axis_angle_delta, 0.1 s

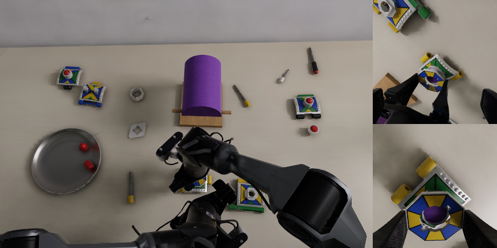R 241 -3 57, 0 -1 -100, 70 -72 1, 57. L 152 -22 141, 48 -8 -87, -57 73 -38, 100. Camera 10 -1 872, 43 3 -90, 1 -100 -3

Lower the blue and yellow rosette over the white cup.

right position: 0.0 0.0 -0.3; rotation: 0.17 0.05 -0.98 0.4; gripper: 1.6
left rotation: 0.24 0.96 -0.13 0.1
